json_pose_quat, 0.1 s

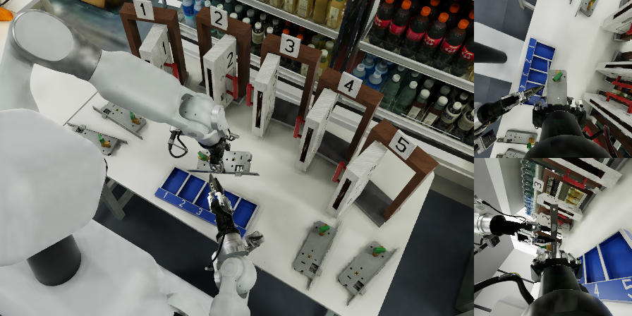R 428 -7 118, 72 70 0, 28 -29 -92, 32. L 485 -17 143, 23 -10 -97, 93 32 19, 68. Camera -13 -343 1179, 44 25 -86, 50 -87 0
{"right": {"position": [0.428, -0.007, 0.118], "rotation": [0.582, -0.693, 0.134, -0.403], "gripper": 0.032}, "left": {"position": [0.485, -0.017, 0.143], "rotation": [0.123, 0.583, 0.803, 0.029], "gripper": 0.068}}

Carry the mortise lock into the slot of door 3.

{"right": {"position": [0.435, 0.002, 0.117], "rotation": [0.582, -0.693, 0.135, -0.404]}, "left": {"rotation": [0.123, 0.583, 0.802, 0.029], "gripper": 0.027}}
